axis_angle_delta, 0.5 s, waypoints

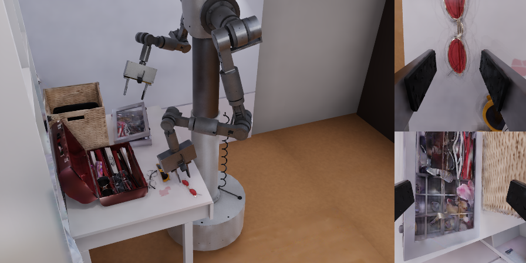R 352 -202 207, 40 35 -85, 91 -5 41, 94. L 218 368 56, -21 -2 -98, 95 22 -21, 43. Base. Camera 555 1777 1303, -23 -79 -56, -96 28 0

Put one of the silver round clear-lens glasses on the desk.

right position: 0.0 0.0 0.0; rotation: 0.15 -0.94 0.29 0.2
left position: 6.2 -2.1 5.5; rotation: -0.09 -0.29 -0.95 14.7; gripper: 6.2
base: 0.0 0.0 -0.1
